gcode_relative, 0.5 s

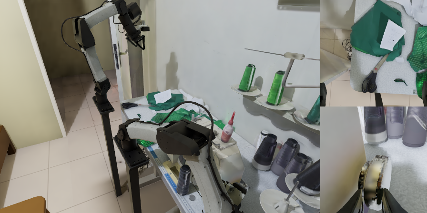R 245 -572 61, 94 30 -18, 29 -95 -9, 23. L 278 269 396, 45 -1 -89, 2 -100 2, 98. Camera -180 -806 659, 42 75 -51, 87 -49 0

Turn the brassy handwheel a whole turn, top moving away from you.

T1 G91 G1 X3.5 Y0.6 Z8.7 A0.5 B16.5 C-0.1 S6.7
